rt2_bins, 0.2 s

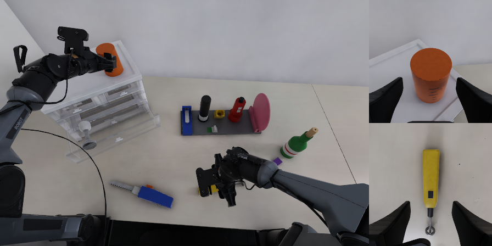R 163 -122 63, 0 -1 -100, 97 23 0, 59. L 482 303 317, 86 -8 -51, -9 -100 0, 77. Camera 3 -2 709, 53 3 -85, 7 -100 1

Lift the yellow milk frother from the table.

0 128 128 128 128 128 128 104 128 128 133 128 128 128 56
